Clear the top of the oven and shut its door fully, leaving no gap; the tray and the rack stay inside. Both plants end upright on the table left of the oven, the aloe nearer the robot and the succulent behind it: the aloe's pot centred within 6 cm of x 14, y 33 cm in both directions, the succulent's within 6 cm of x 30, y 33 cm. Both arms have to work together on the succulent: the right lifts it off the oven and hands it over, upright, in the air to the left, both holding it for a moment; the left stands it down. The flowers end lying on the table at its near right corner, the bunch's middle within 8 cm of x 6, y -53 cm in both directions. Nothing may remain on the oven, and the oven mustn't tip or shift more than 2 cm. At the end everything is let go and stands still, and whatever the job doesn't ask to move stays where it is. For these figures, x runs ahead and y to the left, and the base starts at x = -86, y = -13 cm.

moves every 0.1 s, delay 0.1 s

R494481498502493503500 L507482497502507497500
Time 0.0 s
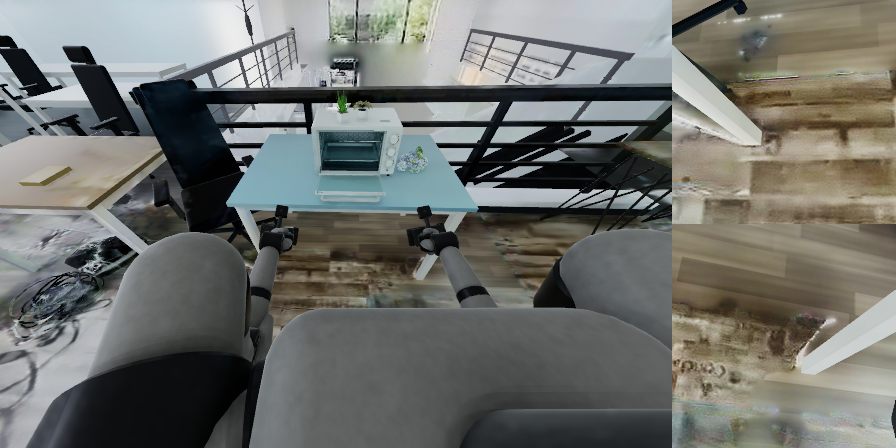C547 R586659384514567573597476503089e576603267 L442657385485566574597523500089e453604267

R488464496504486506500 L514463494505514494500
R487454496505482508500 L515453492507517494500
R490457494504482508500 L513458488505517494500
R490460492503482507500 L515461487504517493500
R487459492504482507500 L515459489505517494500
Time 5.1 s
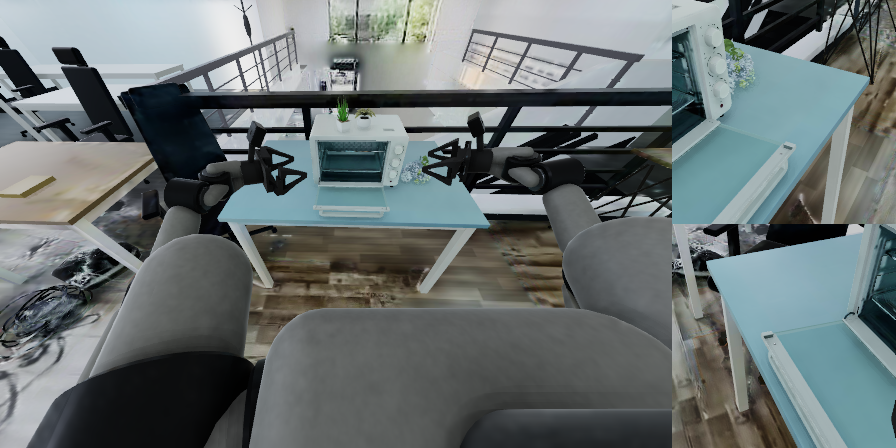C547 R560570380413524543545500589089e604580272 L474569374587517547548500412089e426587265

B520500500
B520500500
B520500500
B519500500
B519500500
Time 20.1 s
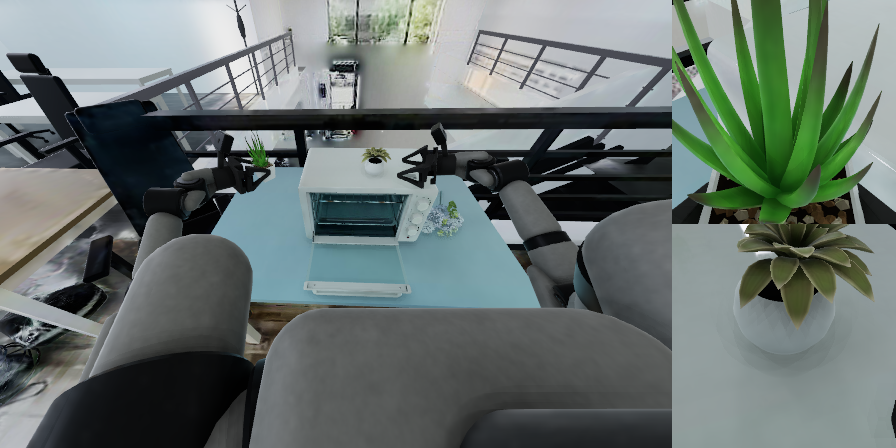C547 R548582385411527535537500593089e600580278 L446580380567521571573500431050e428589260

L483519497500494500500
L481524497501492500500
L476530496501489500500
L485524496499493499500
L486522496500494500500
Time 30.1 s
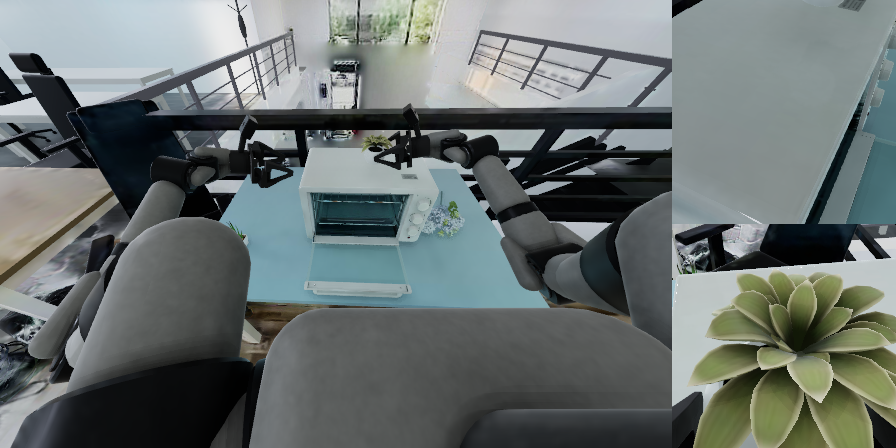C547 R529573389406527521522500598061e592574291 L469573375589528535537497407089e421575269

R494500495500494500500 L533488512503510500500
R493499494500493500500 L535490512503511501500
R494500495500493500500 L534492511502511500500
R495500495500494499500 L534491511503510500500
R494500494500494499500 L534491512503510500500
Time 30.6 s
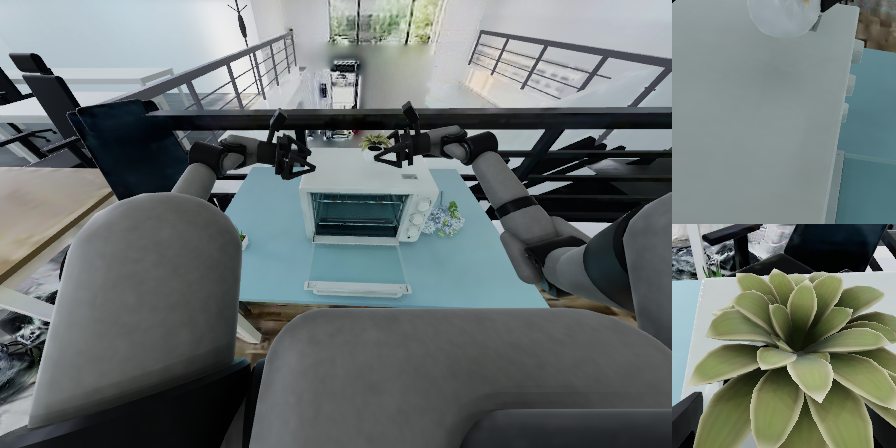C547 R528571388405527513514500599061e592572293 L485572380594529518520497402089e426571282

R494501494500494499500 L534492510502510500500
R496502496500496500500 L522492507502506500500
R496502497499496500500 L518492506503505500500
R496502496499496500500 L517496506502505500500
R496501496500496499500 L520496505502505500500
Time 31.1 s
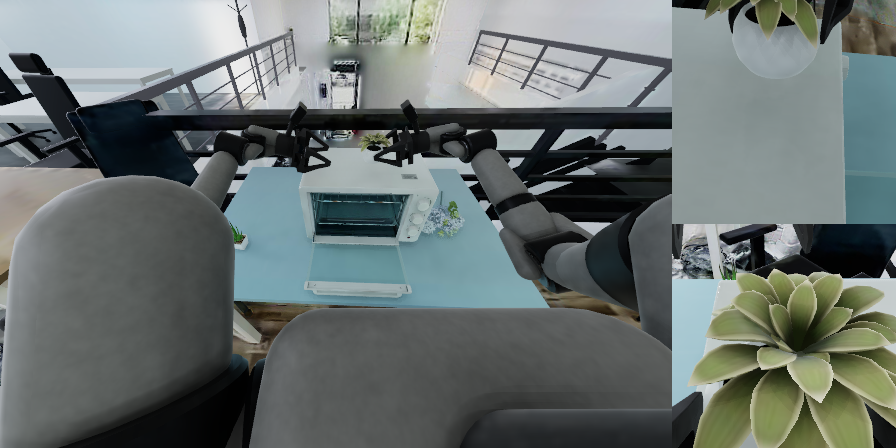C547 R527571387404527508508500600061e591570294 L496571383595529507508498400089e433568290

R496501496500496499500 L517494504502504500500
R496502497500497500500 L513494504502504500500
R497503497 L511496503502503500500
R497503497500497500500e503493501 L511497503502503500500e504491507
R497504497499497499500e503492502 L511497503502503500500e503490507
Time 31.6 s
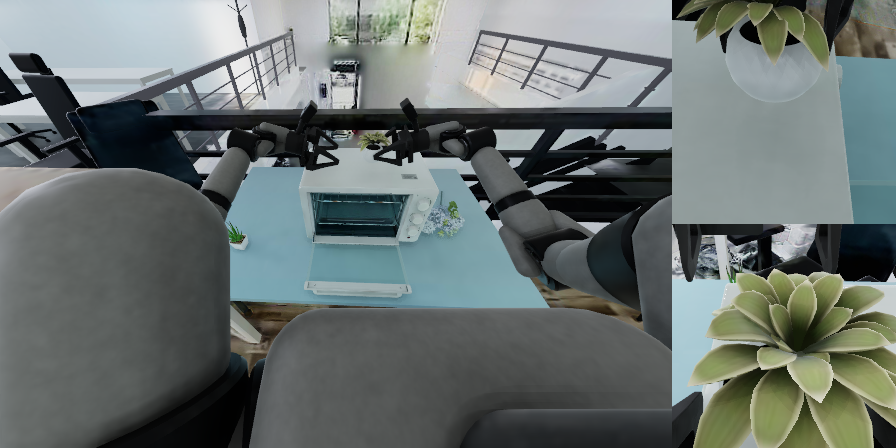C547 R526570386404527505505499600061e591569295 L502571384596529501502498400089e437566295

R500502499 L509495503
R501498500 L507493504502501500500
L507494502
L505496501
L503496501
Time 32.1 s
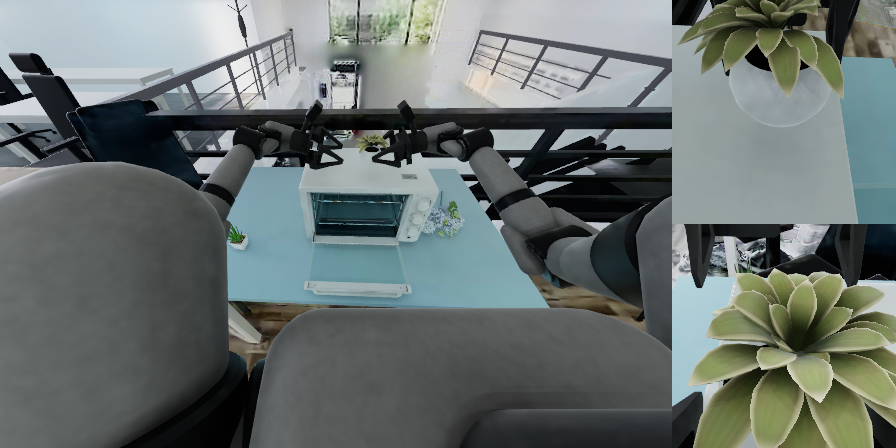C547 R525571386404528503503500600061e591568295 L505570385596529499500498400089e438564297

L503496501
L503496500
L503496500
L502498500
L502498501
